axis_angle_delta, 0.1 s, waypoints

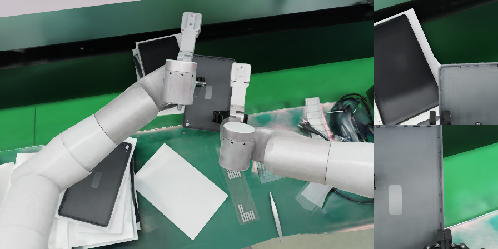R 493 -51 66, 64 0 -77, 0 -100 0, 2. L 564 70 95, 53 0 -85, -1 -100 0, 10. Camera 123 19 852, 38 5 -92, 12 -99 0

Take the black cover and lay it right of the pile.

right position: 0.0 0.1 0.0; rotation: -0.64 0.60 -0.49 0.1; gripper: 0.0
left position: -0.4 0.0 0.6; rotation: 0.05 0.92 0.38 0.4; gripper: 0.9
